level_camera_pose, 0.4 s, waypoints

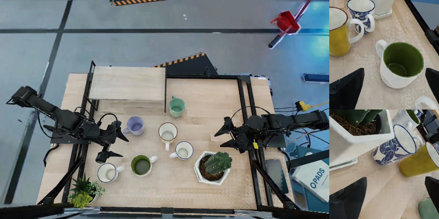R 262 898 232, -86 47 -22, -50 -65 57, 64. L -179 853 185, 77 58 -27, -24 -12 -96, 68. Camera 1037, 0 92 40, 100 0 0
R565725308414547478450435557064 L455713296577558473476488404068

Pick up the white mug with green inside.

R552713314405529490470420551050 L457714290565572473468493405055
